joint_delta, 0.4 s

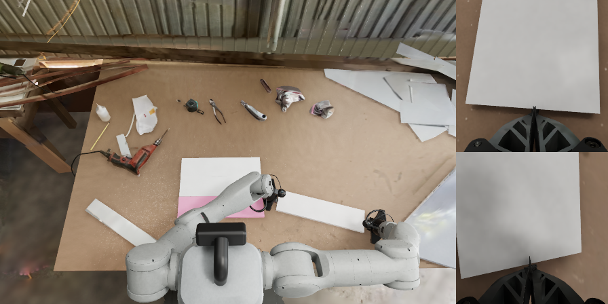R joints -102 5 39 -62 23 -30 11, 251 -662 22, 45 0 -89, 85 -31 43, 0. L joints 52 -105 -31 -57 33 37 -60, 365 -261 12, 4 -44 -90, -97 18 -14, 0. Camera -91 -15 1292, 49 -1 -87, -1 -100 1

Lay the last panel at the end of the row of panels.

R498515494478512490491500 L498498499484496505489500
